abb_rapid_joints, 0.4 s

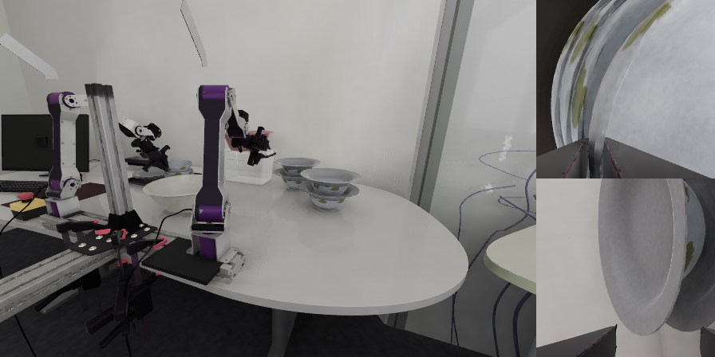R joints 17 106 72 4 32 107, 518 -224 202, 86 -28 -44, -42 13 -90, 39. L joints 1 101 63 -18 5 -83, 432 284 100, 56 -7 -83, 82 -9 56, 5. Camera -372 -583 348, 90 36 -27, 37 -93 0
T_ROB_R: MoveAbsJ [17.2,105.9,72.5,3.8,32.0,107.0], vmax, fine, tool0;
T_ROB_R: g_MoveTo 38.9;
T_ROB_L: MoveAbsJ [0.7,101.2,62.9,-18.3,4.9,-83.3], vmax, fine, tool0;
T_ROB_L: g_MoveTo 5.2;

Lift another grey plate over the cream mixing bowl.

T_ROB_R: MoveAbsJ [18.9,114.7,78.9,6.6,42.6,111.2], vmax, fine, tool0;
T_ROB_R: g_MoveTo 40.1;
T_ROB_L: MoveAbsJ [0.7,101.7,63.0,-17.8,4.2,-83.4], vmax, fine, tool0;
T_ROB_L: g_MoveTo 28.1;
